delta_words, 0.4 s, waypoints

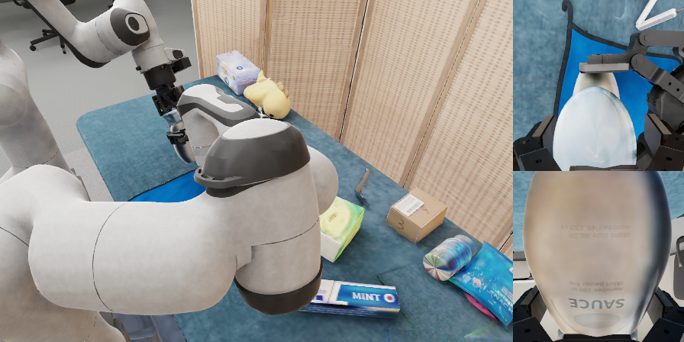R -205 561 826, -70 39 60, -68 -8 -73, 77. L -210 539 828, 35 86 -38, 65 -51 -56, 70. Camera 698, 0 65 76, 100 0 0

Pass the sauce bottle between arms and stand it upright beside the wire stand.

R right 0 tipaway 0 close 39 L right 2 down 6 away 2 tipaway 0 close 4
